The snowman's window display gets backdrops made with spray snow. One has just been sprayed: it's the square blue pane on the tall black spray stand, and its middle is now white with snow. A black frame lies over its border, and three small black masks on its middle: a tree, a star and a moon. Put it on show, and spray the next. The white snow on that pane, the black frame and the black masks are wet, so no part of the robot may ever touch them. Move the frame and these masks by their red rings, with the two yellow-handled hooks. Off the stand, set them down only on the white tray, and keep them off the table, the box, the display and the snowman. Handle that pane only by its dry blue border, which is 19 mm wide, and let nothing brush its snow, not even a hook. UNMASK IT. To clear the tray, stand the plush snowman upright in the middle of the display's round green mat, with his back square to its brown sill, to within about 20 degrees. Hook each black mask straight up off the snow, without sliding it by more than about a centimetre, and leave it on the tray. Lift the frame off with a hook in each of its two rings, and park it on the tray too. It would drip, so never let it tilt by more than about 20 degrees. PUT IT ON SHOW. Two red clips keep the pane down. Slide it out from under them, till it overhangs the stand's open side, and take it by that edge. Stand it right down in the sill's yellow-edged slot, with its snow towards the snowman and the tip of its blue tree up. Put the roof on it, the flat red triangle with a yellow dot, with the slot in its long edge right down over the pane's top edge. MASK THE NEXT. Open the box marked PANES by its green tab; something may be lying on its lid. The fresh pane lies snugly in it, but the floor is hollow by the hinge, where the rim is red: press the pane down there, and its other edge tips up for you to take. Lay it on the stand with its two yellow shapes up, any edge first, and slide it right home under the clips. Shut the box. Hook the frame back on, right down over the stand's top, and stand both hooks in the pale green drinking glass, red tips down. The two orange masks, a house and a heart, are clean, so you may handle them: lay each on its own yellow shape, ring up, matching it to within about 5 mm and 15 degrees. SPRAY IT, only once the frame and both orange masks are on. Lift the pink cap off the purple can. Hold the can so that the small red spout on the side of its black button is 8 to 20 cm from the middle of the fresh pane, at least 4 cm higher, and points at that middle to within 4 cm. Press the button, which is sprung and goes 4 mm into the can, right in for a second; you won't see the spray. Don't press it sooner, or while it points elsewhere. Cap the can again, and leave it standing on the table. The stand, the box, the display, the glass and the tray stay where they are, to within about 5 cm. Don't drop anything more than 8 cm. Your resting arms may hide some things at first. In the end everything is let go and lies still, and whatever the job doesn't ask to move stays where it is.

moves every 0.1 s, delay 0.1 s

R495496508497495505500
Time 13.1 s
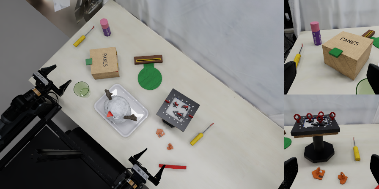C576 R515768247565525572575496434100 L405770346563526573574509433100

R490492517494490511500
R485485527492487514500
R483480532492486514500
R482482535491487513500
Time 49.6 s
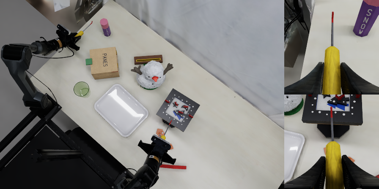C576 R522757263529579554589498454021 L411802415552557563577501436022

R518502508502501497490
R515503511
R514504512
R513503511
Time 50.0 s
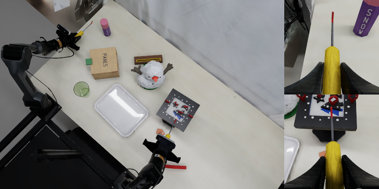C576 R527759265530578554589498454021 L411802415552557563577501436022

R512502510
R511502510
R511502510
R511503510
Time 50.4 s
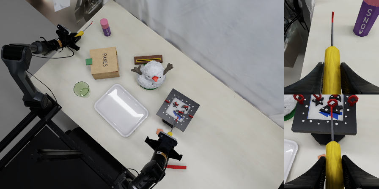C576 R529760267531578554589498454021 L411802415552557563577501436022

R510502507
R508501505
R506500504
R506500503
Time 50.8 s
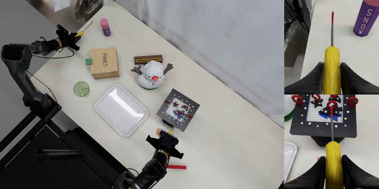C576 R530760269531578554589498454021 L411802415552557563577501436022

R506500503
R506500503
R505500503
R503500502
hold
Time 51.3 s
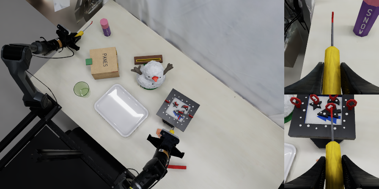C576 R531760270532578554588497453021 L411802415552557563577501436022

hold
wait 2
R502504500500498500490
R504508501500497500490
R505510501500496500490
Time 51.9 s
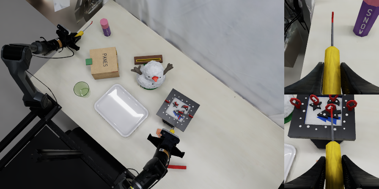C576 R532761270531578555589497454021 L411802415552557563577501436022

R503509500
R501510499499498502490
R501511499499498502490
R502513499499498502490
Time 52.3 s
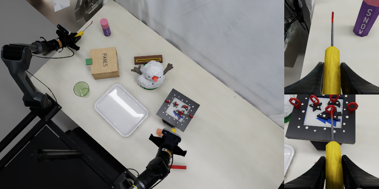C576 R533762271530577556590496457021 L411802415552557563577501436022

R502513499499497502490
R500511499
R499508499
R498506498
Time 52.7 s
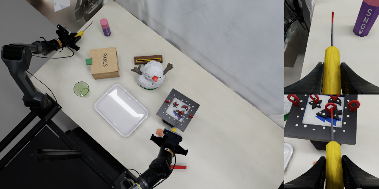C576 R534764271528578556591496460021 L411802415552557563577501436022

R498506497
R498505497
R497505497
R498504498
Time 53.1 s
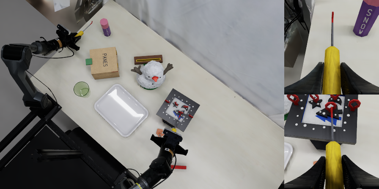C576 R534765271527578556591497460021 L411802415552557563577501436022

R498503499
hold
hold
hold
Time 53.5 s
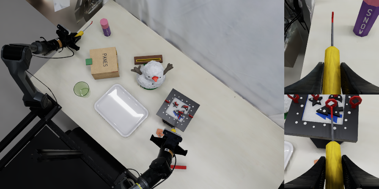C576 R534766271527578556591498460021 L411802415552557563577501436022

hold
R500500503
R501501506
R502499509
R504497510
R505493510
R507489511
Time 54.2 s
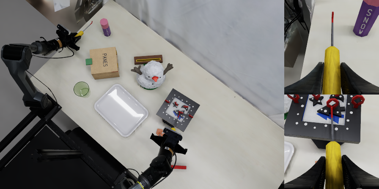C576 R534767273526579556591499459021 L411802415552557563577501436022

R506486509
R504484506
R501477503
R499471502
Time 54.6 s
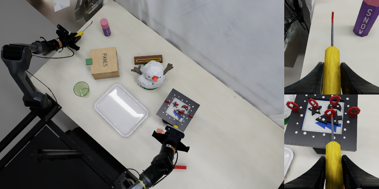C576 R536762275528578556591498458021 L411802415552557563577501436022

R495464501
R491459501
R477468502497500501490
R464479503496500501490
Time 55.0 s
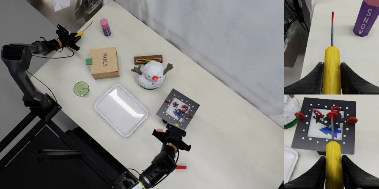C576 R535753276526579556591499459021 L411802415552557563577501436022

R459488503495500502490
R459491502495501502490
R459492502496501501490
R458491503496501501490
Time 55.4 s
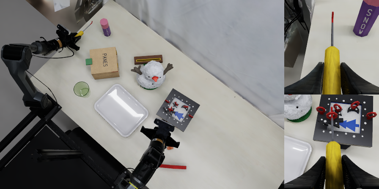C576 R521751278523583551592499460021 L411802415552557563577501436022

R471491501
R471493501498502500490
R467494502497502500490
R461495503497502501490
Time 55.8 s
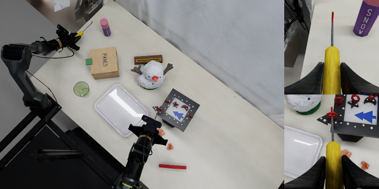C576 R507751280521586546592499461021 L411802415552557563577501436022

R464504503497502501490
R469515503497502501490
R475521503497502500490
R480530502497502500490
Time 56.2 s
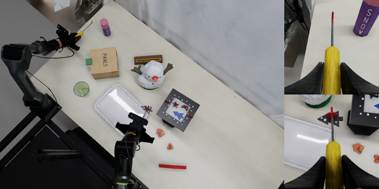C576 R495755280519589543592500460021 L411802415552557563577501436022

R484534504498501500490
R485537505
R490527505
R490527506500500499490
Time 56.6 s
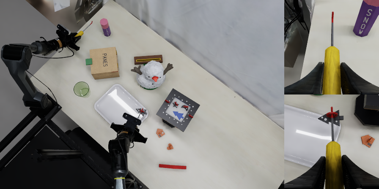C576 R489767281518590539591499459021 L411802415552557563577501436022

R489530506499500499490
R486536506498500500490
R491524505
R496522508494500502490
